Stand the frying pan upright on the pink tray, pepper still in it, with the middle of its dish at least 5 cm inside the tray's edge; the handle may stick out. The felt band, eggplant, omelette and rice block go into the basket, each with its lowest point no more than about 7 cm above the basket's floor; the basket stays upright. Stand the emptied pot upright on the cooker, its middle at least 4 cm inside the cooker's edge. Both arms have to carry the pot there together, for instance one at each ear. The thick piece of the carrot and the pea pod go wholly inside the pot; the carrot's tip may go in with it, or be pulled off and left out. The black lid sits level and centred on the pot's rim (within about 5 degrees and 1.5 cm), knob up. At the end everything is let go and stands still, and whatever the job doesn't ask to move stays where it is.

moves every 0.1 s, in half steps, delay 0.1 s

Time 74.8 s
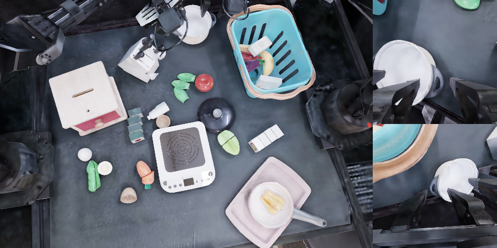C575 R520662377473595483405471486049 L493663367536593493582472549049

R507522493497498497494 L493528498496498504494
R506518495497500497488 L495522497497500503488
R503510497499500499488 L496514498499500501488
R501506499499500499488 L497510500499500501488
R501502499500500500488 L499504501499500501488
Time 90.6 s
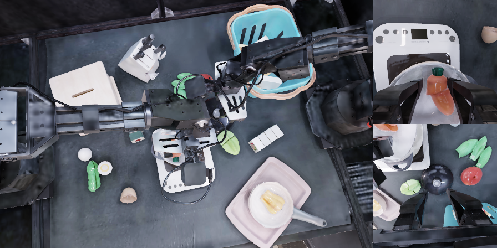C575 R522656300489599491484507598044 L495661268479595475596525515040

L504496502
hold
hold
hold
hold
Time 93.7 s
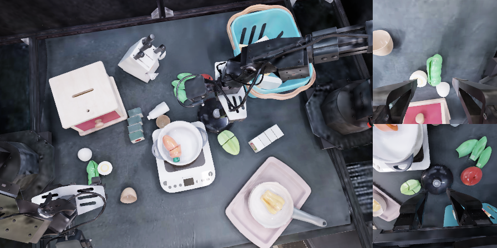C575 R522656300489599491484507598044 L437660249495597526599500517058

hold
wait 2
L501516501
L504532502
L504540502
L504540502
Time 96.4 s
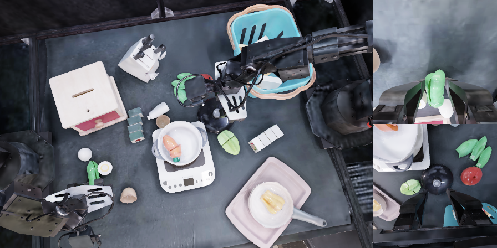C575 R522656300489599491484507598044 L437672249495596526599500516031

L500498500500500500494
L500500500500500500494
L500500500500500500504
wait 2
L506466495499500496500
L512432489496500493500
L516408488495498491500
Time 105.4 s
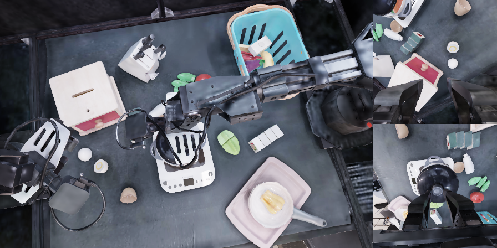C575 R494642274491599492486506599025 L440627266512596526556472578038

R501522499
R506526500
R508524501
R508520501
R507516502
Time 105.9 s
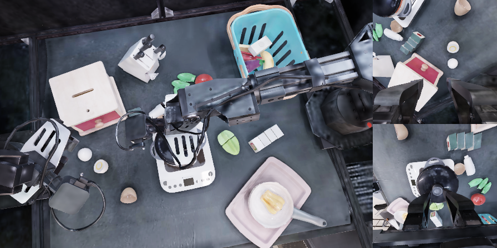C575 R493643274490599492486506599025 L440627266512596526556472578038

R507516502
R506510500500500497517
R503506500500500497517
R501502499500500500512
hold
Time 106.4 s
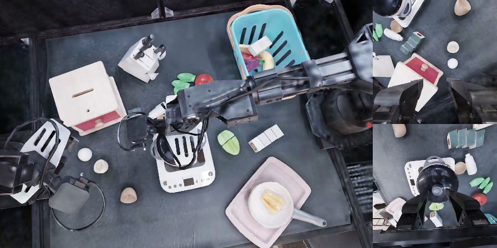C575 R494645274491599492486506599040 L440627266512596526556472578038

hold
hold
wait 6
R499452501500500503500
R494406500498500507500
R536384508498500507500
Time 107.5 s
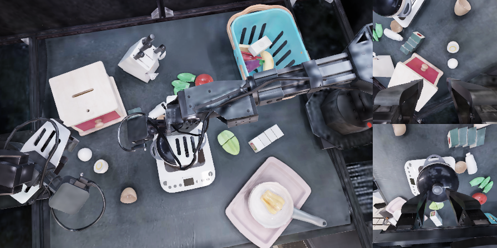C575 R494643274492599493486506599040 L440627266512596526556472578038

R580388518498500507500
R620414527
R637440531500502500500
R642458534500502494500
R642468534501500492500
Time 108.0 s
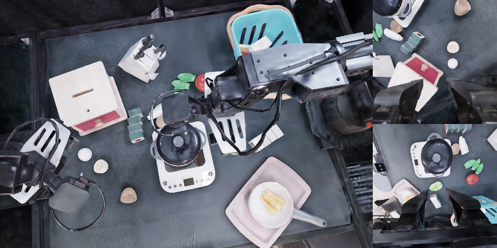C575 R515623278488599492485506599040 L440627266512596526556472578038

R614474530502502493500
R585480524
R546492516
R518502508
R502508506
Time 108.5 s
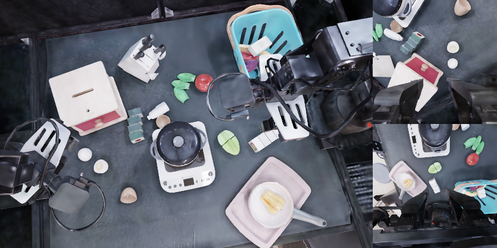C575 R535617282490599492485506599040 L440627266512596526556472578038

R500510506
R498510504
R498510504
R498510504
R500508503
R500504503
hold
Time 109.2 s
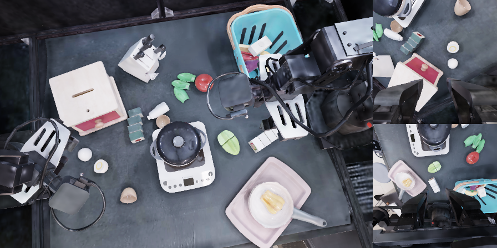C575 R536618282491599493486506599040 L440627266512596526556472578038

hold
hold
hold
hold
hold
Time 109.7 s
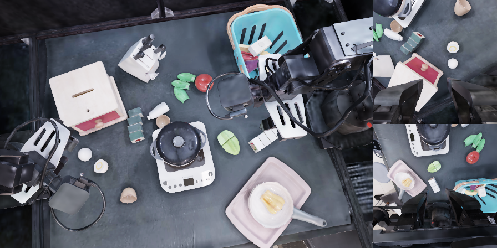C575 R536618283492599493486506599040 L440627266512596526556472578038

hold
hold
hold
hold
hold
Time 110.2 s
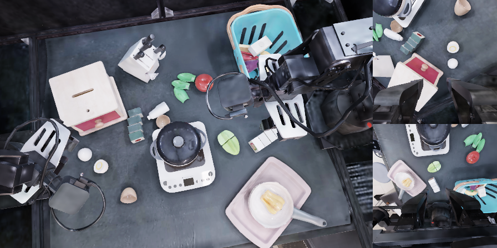C575 R536618283492599493486506599040 L440627266512596526556472578038

hold
hold
hold
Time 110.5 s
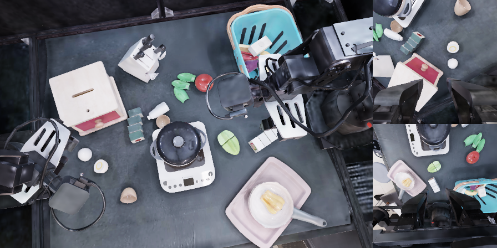C575 R536618283492599493486506599040 L440627266512596526556472578038

hold
hold
hold
hold
hold
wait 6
done
